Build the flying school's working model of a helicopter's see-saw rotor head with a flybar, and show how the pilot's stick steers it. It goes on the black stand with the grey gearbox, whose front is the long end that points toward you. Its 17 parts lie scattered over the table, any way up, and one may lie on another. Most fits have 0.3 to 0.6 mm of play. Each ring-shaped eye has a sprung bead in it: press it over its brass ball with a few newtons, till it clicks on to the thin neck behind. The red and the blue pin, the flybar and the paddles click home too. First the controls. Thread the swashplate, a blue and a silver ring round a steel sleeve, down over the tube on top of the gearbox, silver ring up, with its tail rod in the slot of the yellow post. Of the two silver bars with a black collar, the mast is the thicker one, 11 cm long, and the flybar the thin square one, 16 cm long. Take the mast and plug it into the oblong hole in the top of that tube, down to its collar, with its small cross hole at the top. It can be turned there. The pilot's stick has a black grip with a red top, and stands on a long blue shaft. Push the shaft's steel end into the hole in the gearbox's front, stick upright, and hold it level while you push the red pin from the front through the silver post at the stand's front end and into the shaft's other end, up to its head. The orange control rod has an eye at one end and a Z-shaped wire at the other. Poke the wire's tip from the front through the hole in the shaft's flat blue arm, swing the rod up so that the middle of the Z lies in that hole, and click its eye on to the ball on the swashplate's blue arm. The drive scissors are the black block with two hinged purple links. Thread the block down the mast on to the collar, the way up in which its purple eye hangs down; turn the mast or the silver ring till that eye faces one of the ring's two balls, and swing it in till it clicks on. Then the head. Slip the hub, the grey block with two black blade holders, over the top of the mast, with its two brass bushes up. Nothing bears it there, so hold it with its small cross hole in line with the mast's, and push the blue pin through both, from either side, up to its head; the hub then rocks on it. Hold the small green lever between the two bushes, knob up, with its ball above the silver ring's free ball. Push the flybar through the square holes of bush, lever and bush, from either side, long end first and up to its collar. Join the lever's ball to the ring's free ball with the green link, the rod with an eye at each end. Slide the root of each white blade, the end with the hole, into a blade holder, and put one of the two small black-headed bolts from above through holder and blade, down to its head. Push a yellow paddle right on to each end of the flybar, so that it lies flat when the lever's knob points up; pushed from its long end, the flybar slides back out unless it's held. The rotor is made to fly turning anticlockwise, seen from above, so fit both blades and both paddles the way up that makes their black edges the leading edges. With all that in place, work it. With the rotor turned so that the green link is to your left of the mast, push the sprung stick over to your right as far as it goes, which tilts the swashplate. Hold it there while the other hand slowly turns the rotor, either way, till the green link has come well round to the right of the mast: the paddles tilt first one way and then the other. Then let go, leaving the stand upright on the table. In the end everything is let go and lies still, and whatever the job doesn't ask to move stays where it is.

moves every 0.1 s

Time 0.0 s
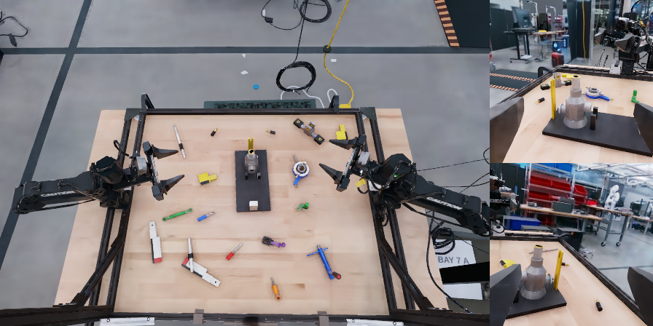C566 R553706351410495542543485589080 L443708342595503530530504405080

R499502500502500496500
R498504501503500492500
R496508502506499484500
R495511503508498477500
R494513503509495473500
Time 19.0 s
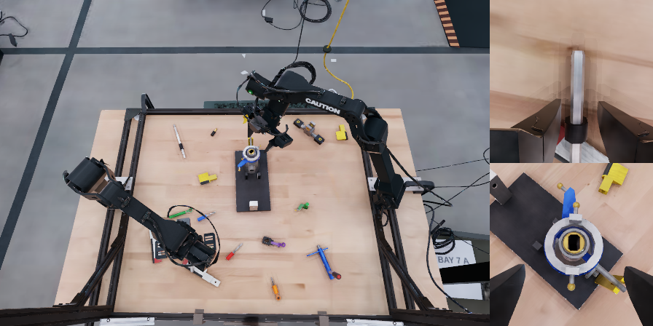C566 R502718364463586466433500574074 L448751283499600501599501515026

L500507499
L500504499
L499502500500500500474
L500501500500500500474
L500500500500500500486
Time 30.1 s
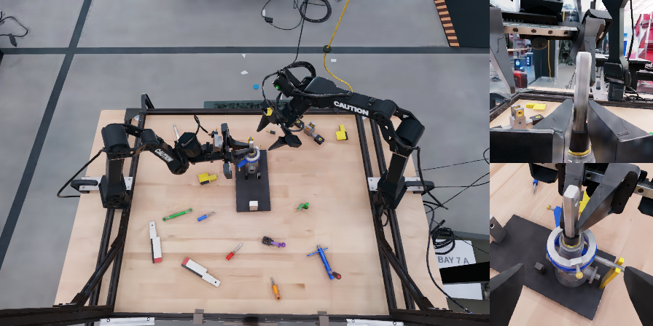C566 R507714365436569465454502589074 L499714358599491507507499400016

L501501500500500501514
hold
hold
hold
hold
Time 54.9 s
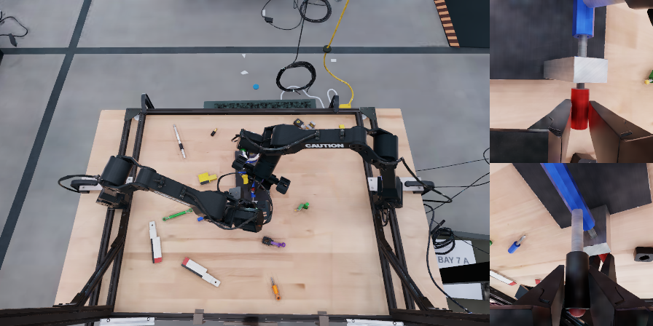C566 R498727324468585459589513456016 L500739312544586528589454503012

L500500506
L500500503499499499490
L500500504
L500499503
L500500502
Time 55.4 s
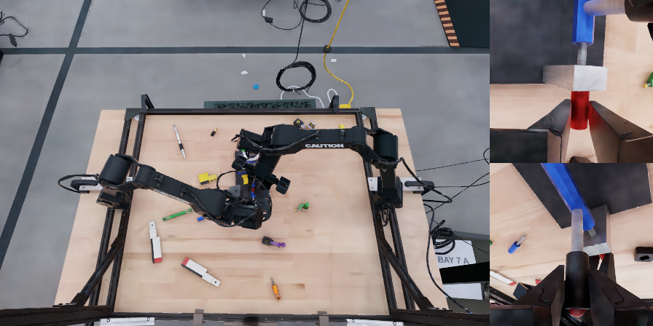C566 R498727324468585459589513456016 L500739313545585527588453504013

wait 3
L500500503
L500500502
L500500502
L500500502
L500500502
L500500502
L500500502
L500500502
L500500502
R500500501500500500516 L500500502501500499517
R500500500500500500516 L500500502501500499517
R500500500500500500513 L500500503501499500514
R501502499 L500500497
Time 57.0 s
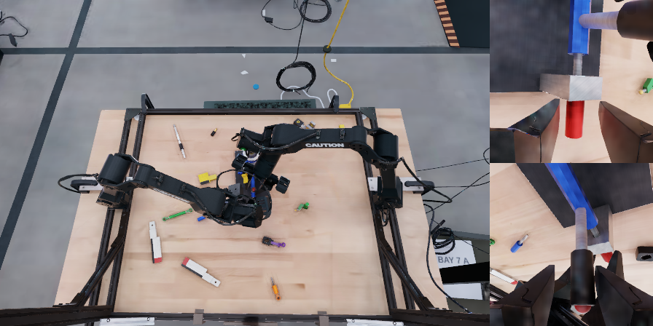C566 R498727325467585459589513456030 L500738315545584529587452504028

L500501498
hold
L499502499
R504493504 L495493496
R507484508 L491483493499500500500
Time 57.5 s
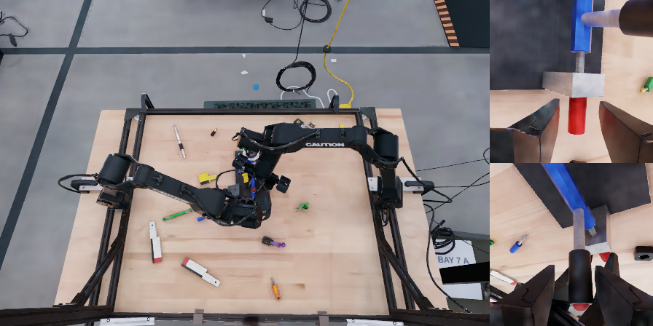C566 R499726326467585459589512455030 L499737314545585529588452504028

R508478511 L489478492
R509478511500499501500 L489477492
R505487507 L494487495
R501495502 L498495498
R500500499
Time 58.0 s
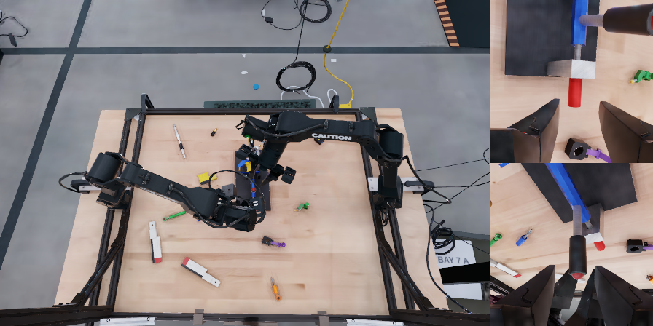C566 R501719329467585458589513456030 L496730311545585529588452505028

hold
hold
hold
hold
R501492501502498502500 L494495499499500501509
R504485502504496503500 L487490497499501502509
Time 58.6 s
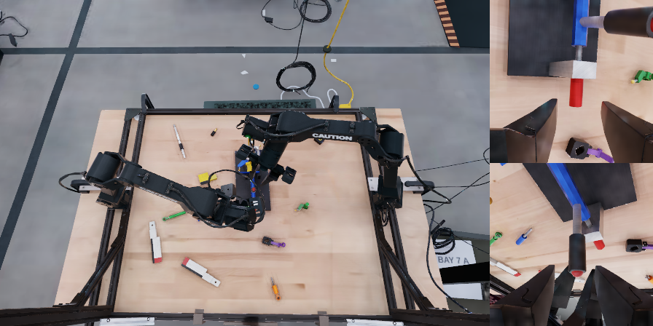C566 R501718329467585459589513457030 L495730311545585528588452505031

R508470505507493507507 L475482496500501503514
R512459507510490510507 L467476494501502503509
R518452507512488512507 L468478495501502503510
R521450507514488512500 L472481497501503502506
R525451506514487511505 L482488499504507502500
